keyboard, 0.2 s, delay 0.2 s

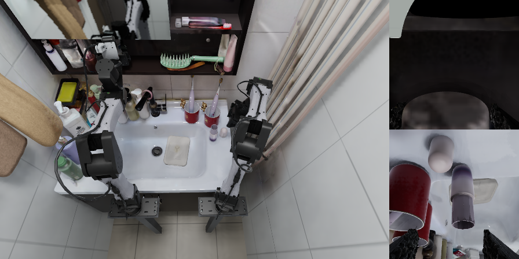R 175 758 539, -43 90 7, -16 0 -99, 57. L -309 478 707, -16 -30 94, 99 0 17, 69. Camera 917, 2 84 54, 100 -2 0

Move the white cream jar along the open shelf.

L> a1 x41
